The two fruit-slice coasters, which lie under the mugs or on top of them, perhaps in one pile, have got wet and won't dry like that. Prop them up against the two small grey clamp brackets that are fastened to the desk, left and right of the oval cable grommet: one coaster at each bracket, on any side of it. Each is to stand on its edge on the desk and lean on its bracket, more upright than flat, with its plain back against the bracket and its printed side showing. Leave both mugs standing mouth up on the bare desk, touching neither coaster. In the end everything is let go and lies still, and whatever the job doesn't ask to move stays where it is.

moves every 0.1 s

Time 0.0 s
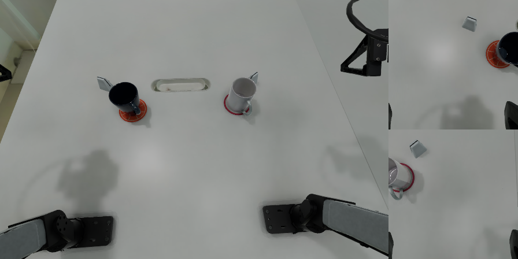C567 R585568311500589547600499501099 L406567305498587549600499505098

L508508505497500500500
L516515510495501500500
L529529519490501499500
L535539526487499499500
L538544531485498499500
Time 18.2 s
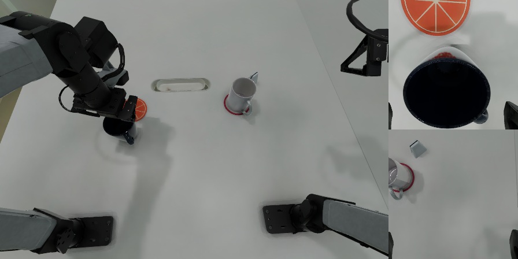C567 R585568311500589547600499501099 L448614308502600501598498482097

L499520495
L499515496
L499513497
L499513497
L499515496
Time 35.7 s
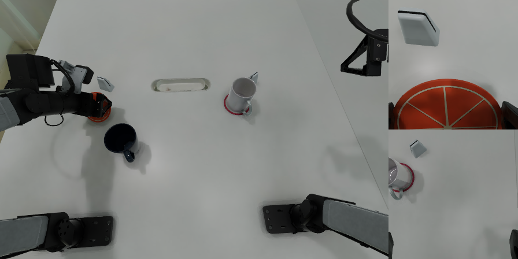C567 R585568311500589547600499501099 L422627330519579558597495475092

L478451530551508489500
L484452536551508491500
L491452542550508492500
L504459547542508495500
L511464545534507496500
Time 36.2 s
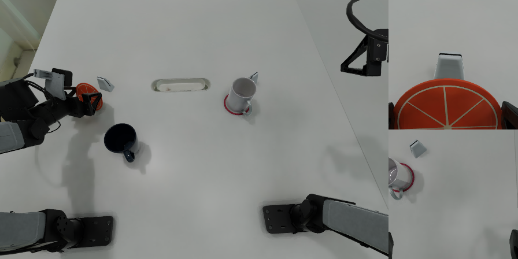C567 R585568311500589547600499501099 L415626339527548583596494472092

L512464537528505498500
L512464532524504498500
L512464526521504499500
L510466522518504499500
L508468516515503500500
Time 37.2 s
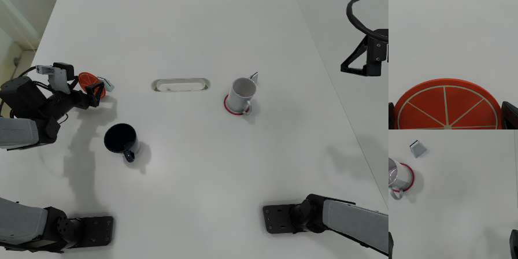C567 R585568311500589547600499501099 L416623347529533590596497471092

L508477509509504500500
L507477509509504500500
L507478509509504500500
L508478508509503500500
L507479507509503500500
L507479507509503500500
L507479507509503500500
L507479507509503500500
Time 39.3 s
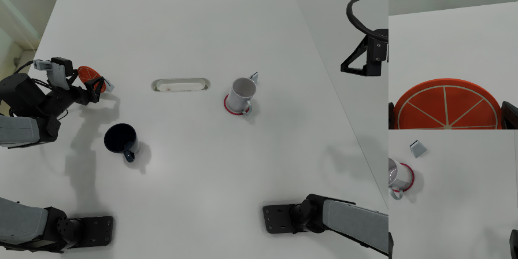C567 R585568311500589547600499501099 L418618349531526591595499468092

L502501507504500499500
L502504507504500499500
L502502507505500499500
L501501507505500499500
L501502505504500500500
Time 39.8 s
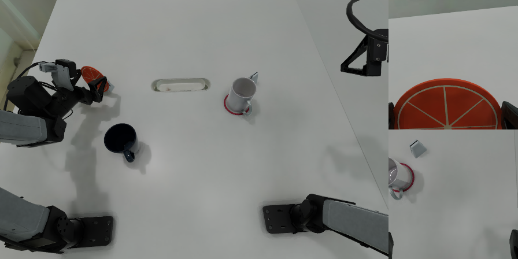C567 R585568311500589547600499501099 L419620352532523592594499467092

L500502504503500500500
L501503503
L501506502
L501508501
L500507501
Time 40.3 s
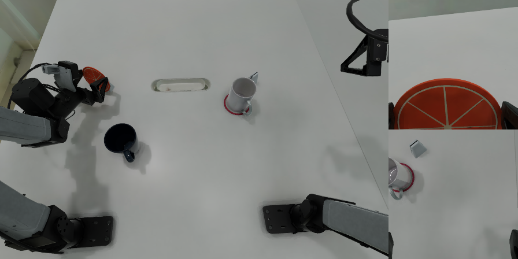C567 R585568311500589547600499501099 L419622352532521592594499467092

L500506500
L500505500
L500507500
L500509500
L500510500
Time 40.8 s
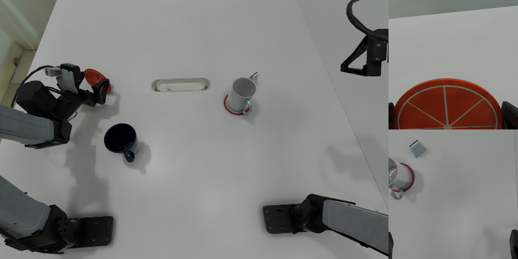C567 R585568311500589547600499501099 L419625352532521592594500467092

L500508500
L500505500
L500504500
L500504499
L500504499
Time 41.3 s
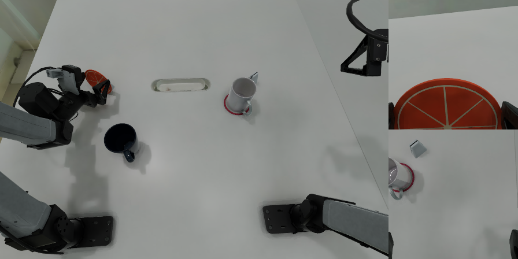C567 R585568311500589547600499501099 L419625353532520593594500467092

L500504499
L500504499
L500504499
L500504499
L500504499
L500504499
L500504499
L500504499
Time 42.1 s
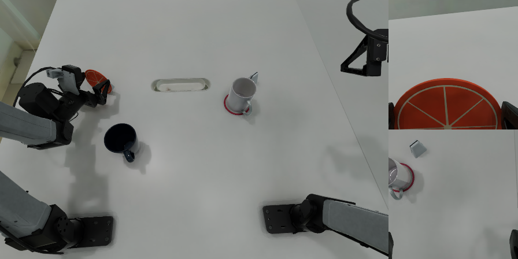C567 R585568311500589547600499501099 L419625353532519593594500467092

L500504499
L500504499
L500504499
L500504499
L500500500500500500500
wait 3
L500500500500500500514
L500500500500500500507
L500500500500500500505
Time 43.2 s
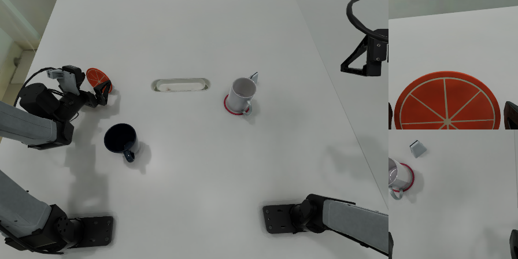C567 R585568311500589547600499501099 L419626353532520593594500467097

hold
L500498500
L500498500
R491507505498498500500 L499496496
R483515510495497499500 L497495492
R468528518491494498500 L494490483497500501500
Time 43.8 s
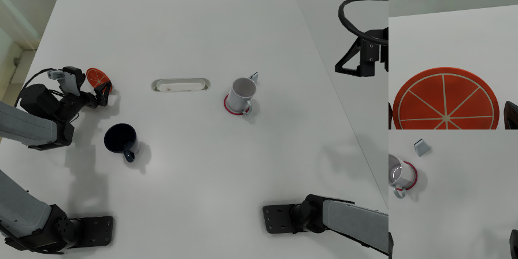C567 R582570312499589545600499505099 L419627351533521592594499467097

R461538525488493498500 L492483475494500502500
R457544529487494497500 L488469469488500505500
R457543531487495497500 L485462466483500508500
R457542530488495496500 L488469467480501508500
R457541530488495496500 L492482468477501506500
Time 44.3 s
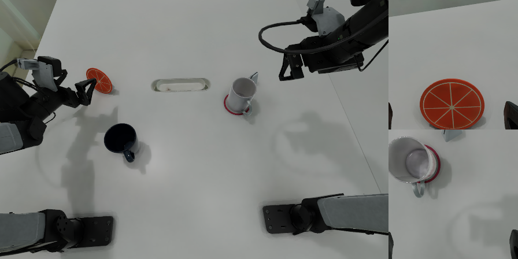C567 R562588322496597524598499520099 L415610343529532590595502468097

R457537531489494496500 L495498473477501504500
R456534532490493497500 L495504475479501503500
R461529527491494497500 L495504479485500502500
R467526520492495497500 L494499485490500503500
R477519512493497498500 L495496490495500503500
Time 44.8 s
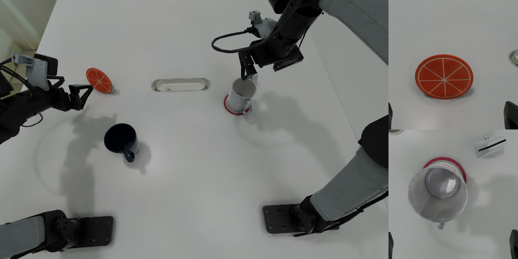C567 R546601335497599512595499531099 L415612336530551581594496467097

R483514506494498498500 L494491495499500503500
R489509502495499498500 L494489498501499503500
R492507499495499498500 L493487500503499503500
R495505497496500498500 L493485501504499503500
R498504496496500498500 L493484501504499503500
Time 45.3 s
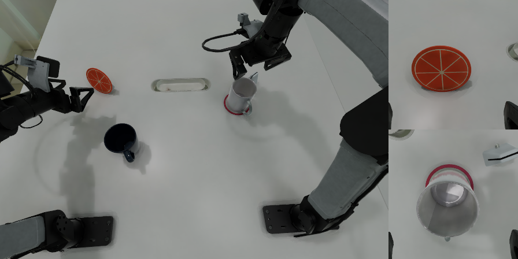C567 R542604337497600510594499533099 L415613335531554579594495467097

R499503495496500499500 L493484502504499503500
R498503496497500499500 L493484502504499503500
R498504496497500499500 L493484502505499503500
R499504497497500498500 L493484502505499503500
R499504497497500498500 L493484501505499503500
R499504497497500498500 L493484501505499503500
R499504496497500499500 L494484501505499503500
R499503496497500499500 L494485501505499503500
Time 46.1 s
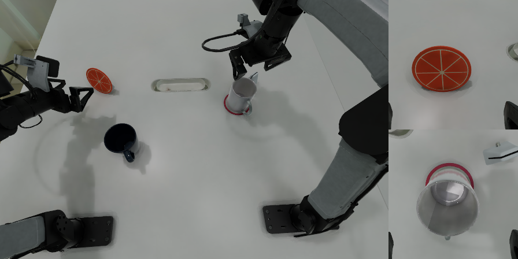C567 R542604337498600509594499533099 L415613335531554579594495467097

R498503497 L494485501505499503500
R499503497 L494485501504499503500
R499503497 L494485501504499503500
R499502497 L494485501504499503500
R499502497 L494485502505499503500
R499502497 L494485502505500503500
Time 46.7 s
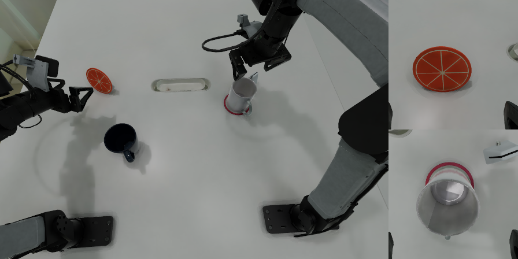C567 R542604337498600508594499533099 L415612335530553579594495467097

R499502497 L494487502504500503500
R499502497 L495489502504500503500
R499502498 L496489502503500502500
R499502499 L496490501503500502500
L496490501503500502500
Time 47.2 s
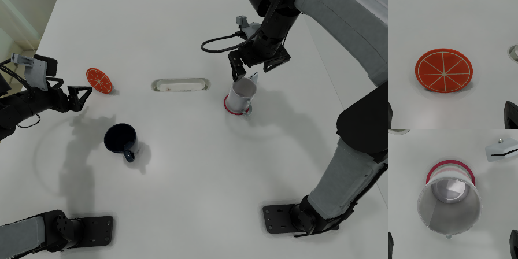C567 R542605336498600507594499533099 L414612335530553579594496467097

L496490501503500502500
L496490501503500502500
L496490501503500502500
L497491501503500502500
L499494501
L500498501
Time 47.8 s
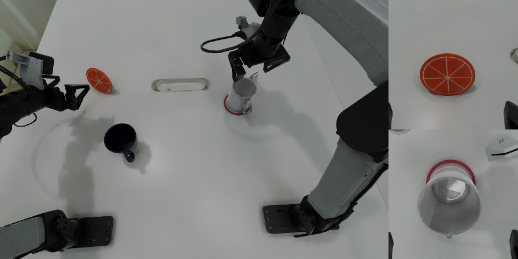C567 R542605336498600507594499533099 L414609335529552581594499467097

L500499501
hold
R500508498498500499500
R500518497496500498500
R500526497496500498500
R501532497496500498500
R501531499
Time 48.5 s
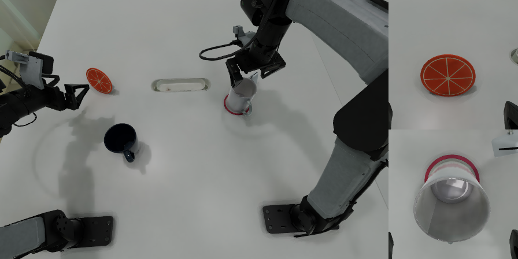C567 R542611335500600502594499533099 L413609335529551581594499467097

R500526502
R500521503500501500500
R500515503
R500514502
R501514500
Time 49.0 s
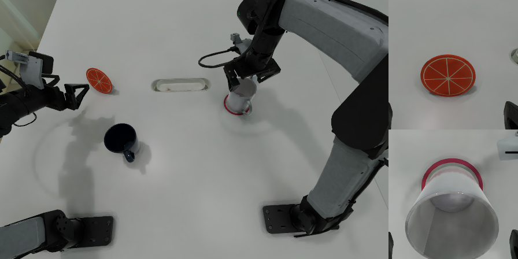C567 R541617336500600502595499532099 L413609335529551581594499467097

R501515499
R501515499
R501515499499500499500
R501514499
R501511499
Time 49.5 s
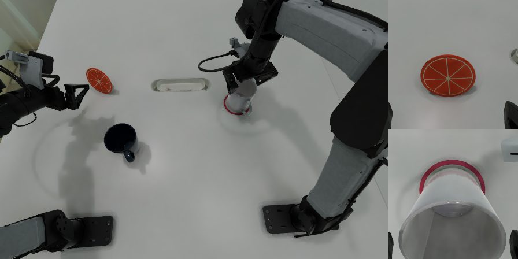C567 R541620336500600501595499532099 L413609335529551581594499467097

R502509498
R502507498
R502506497
R502506497
R502506497
R502506497
R503506497
R503506497
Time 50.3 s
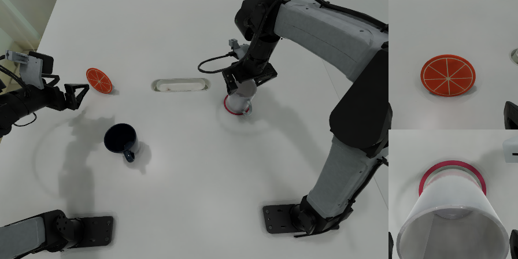C567 R541621336500600501595499532099 L413609335529551581594499467097

R502504498
R502502500
R502502499
R502502499
R502502499
R502502499
R502502499
R502502499
R501501500
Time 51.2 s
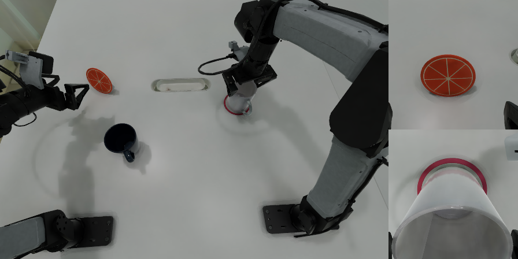C567 R542622335501600500595499532099 L413609335529551581594499467097

hold
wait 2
R501499501500500500492
R501499500500500500492
R501499500500500500484
R501499500500500500484
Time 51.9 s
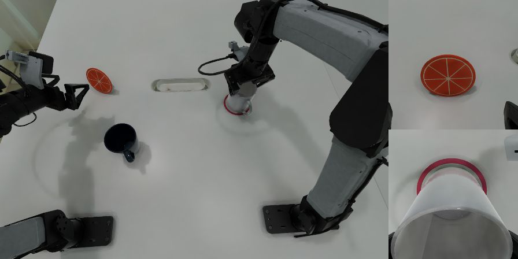C567 R542622335501600500595499532084 L413609335529551581594499467097

R501499500500500500484
R500499500500500501484
R500499500500500501492
R500499500500500501492
R500492500500500501492
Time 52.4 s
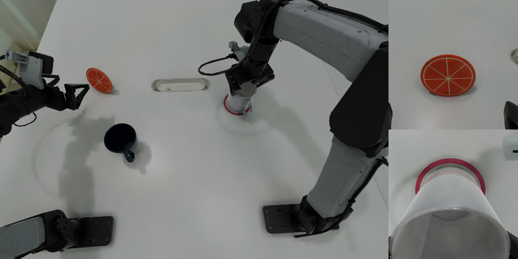C567 R542622335502600501595498532081 L413609335529551581594499467097

R500484500
R497472496500499501490
R495461492500497501490
R487467480501493501490
R481477467501490501490
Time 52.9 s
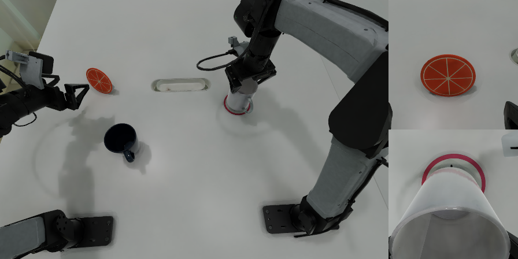C567 R540618333502600499594498535081 L413609335529551581594499467097

R479484459501488501490
R478484458502487502490
R478484464505487503490
R478486468506487504490
R479490470506488504490
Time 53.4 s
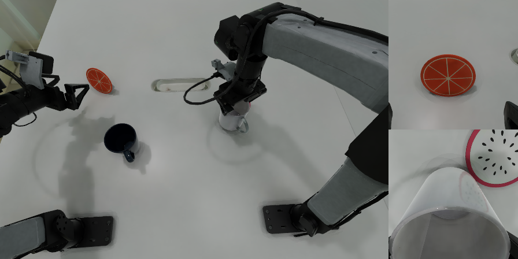C567 R532618315504600496586498550081 L413609335529551581594499467097

R481492475505489504490
R483493480505491504490
R486493485505493505490
R489490491505495505490
R493492497505498505490
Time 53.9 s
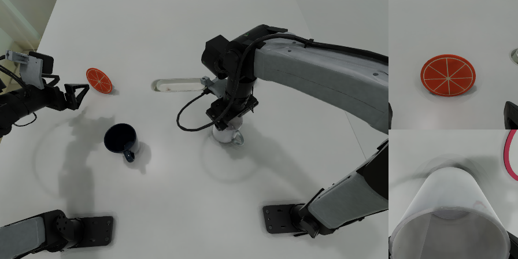C567 R527621306505600497581498559081 L413609335529551581594499467097

R494493501505499504490
R496496501504499504490
R496495500504499504490
R496496501503499504490
R496499501503499503490
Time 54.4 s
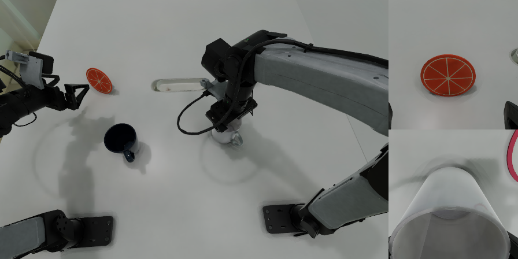C567 R527623306503600499581498559081 L413609335529551581594499467097

R496499502503499503490
R496500501502499503490
R496501501502499502490
R496501501
R497501501
R496501501
R496501500
R496501501
R496501501
R496501500
R496501500
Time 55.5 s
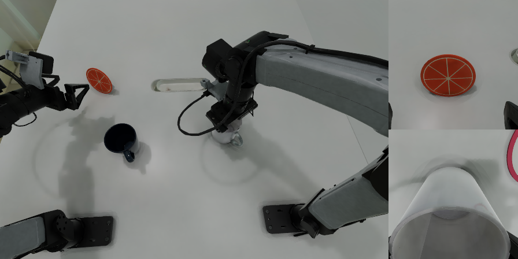C567 R527623306503600499581498559081 L413609335529551581594499467097

R496501500501499502519
R496501501501499502519
R496500501501499502514
R497499500
R498499499
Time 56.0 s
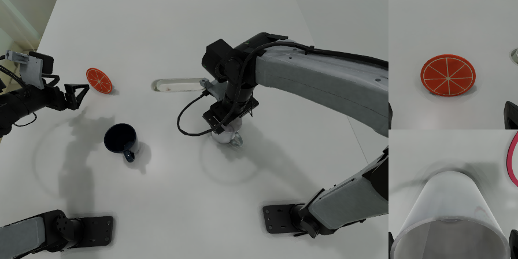C567 R526623307502600501581498559097 L413609335529551581594499467097

R498499499
R498491499
R498482499
R498467499
R498453501
R502444507503503503500
R508440511504507504500
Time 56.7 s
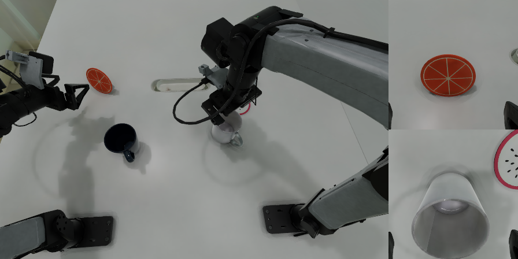C567 R524611309500600503581498559097 L413609335529551581594499467097

R517439523507514506500
R524437535510520508500
R529442544510524509500
R529448549510526508500
R524488545503524505500
